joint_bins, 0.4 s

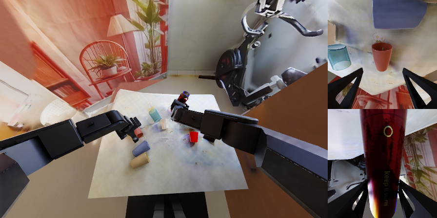R joints -37 8 81 -54 65 44 48, 629 -97 148, 88 -23 -41, 36 90 26, 61. L joints 29 -38 -69 88 -50 -63 -1, 434 227 117, 12 -4 -99, -62 77 -11, 93. Torso joints 64. Base. Camera 217 24 760, 50 0 -87, 0 -100 0

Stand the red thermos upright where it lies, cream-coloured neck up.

126 127 168 151 163 118 135 54 128 128 128 128 128 128 128 239 128 128 128 128
